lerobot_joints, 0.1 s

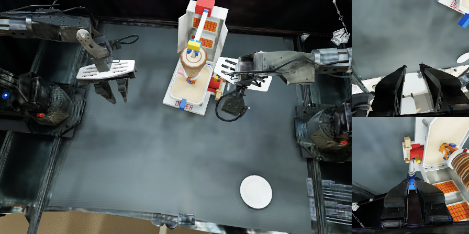R joints -2 -4 19 -24 70 -69, 97 -121 168, 39 8 -92, 21 96 18, 7. L joints 13 -23 36 -19 68 -79, -14 202 176, -27 -22 -94, 14 -97 18, 23. Camera -305 21 802, 38 2 -93, 9 -100 1
{"right_j1.pos": -2.4, "right_j2.pos": -3.6, "right_j3.pos": 19.0, "right_j4.pos": -23.9, "right_j5.pos": 69.6, "right_j6.pos": -68.7, "right_grip.pos": 11, "left_j1.pos": 13.2, "left_j2.pos": -23.3, "left_j3.pos": 36.4, "left_j4.pos": -19.3, "left_j5.pos": 68.4, "left_j6.pos": -79.0, "left_grip.pos": 34}

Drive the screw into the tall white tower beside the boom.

{"right_j1.pos": 1.6, "right_j2.pos": -2.6, "right_j3.pos": 13.8, "right_j4.pos": -26.0, "right_j5.pos": 71.2, "right_j6.pos": -73.3, "right_grip.pos": 0, "left_j1.pos": 15.6, "left_j2.pos": -21.6, "left_j3.pos": 34.7, "left_j4.pos": -23.0, "left_j5.pos": 69.7, "left_j6.pos": -83.4, "left_grip.pos": 34}
